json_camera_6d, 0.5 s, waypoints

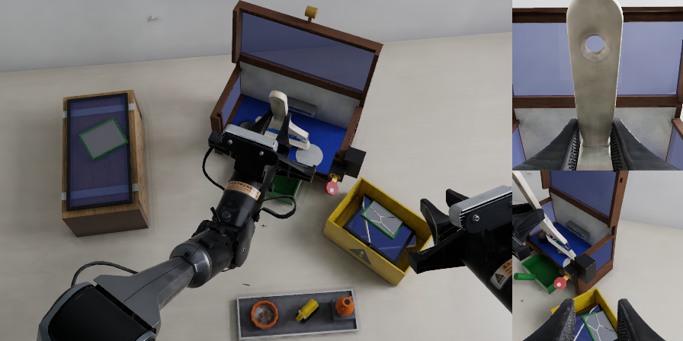R 234 43 734, -32 -52 79, 93 -32 17, 30. L 33 -79 890, 36 -81 47, 93 33 -14, 23. Camera 950, 0 -45 -89
{"right": {"position": [0.234, 0.043, 0.734], "rotation": [-0.167, -0.794, -0.585, 0.933, -0.319, 0.168], "gripper": 0.030}, "left": {"position": [0.033, -0.079, 0.890], "rotation": [0.046, -0.484, -0.874, 0.933, 0.334, -0.136], "gripper": 0.023}}

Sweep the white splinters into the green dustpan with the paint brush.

{"right": {"position": [0.234, 0.043, 0.734], "rotation": [-0.167, -0.794, -0.584, 0.932, -0.320, 0.169], "gripper": 0.031}, "left": {"position": [0.021, -0.045, 0.873], "rotation": [0.033, -0.488, -0.872, 0.932, 0.331, -0.149], "gripper": 0.000}}
